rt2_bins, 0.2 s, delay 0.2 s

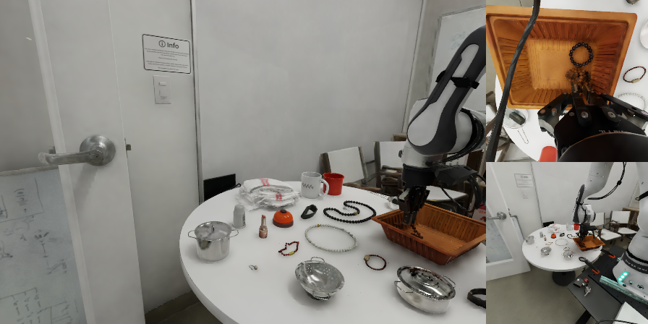R 465 -172 68, 0 1 -100, 36 93 1, 15. Camera 430 639 403, 61 -75 -25, -78 -63 1

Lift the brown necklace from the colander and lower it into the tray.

0 127 129 127 128 127 127 163
